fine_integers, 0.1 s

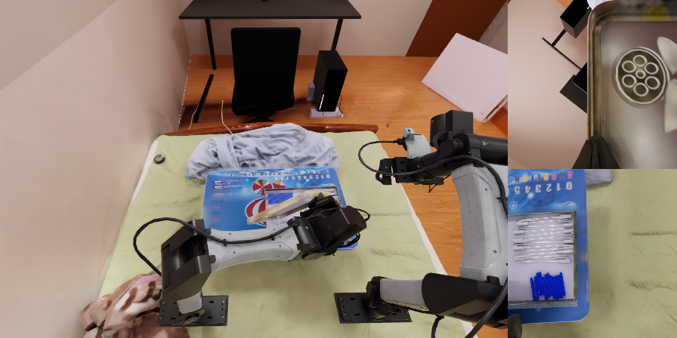R 273 -325 312, 48 -2 -88, -4 -100 0, 98. L 251 -121 247, 91 -24 -33, -3 77 -64, 2. Camera -108 77 804, 65 0 -76, -2 -100 -2
27283,-32518,31170,30344,-555,7750,9818,25093,-12135,24669,-4800,19058,-6676,245

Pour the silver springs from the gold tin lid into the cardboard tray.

27279,-32515,31168,30347,-556,7747,9820,24601,-12511,24457,-5234,17181,-6008,0
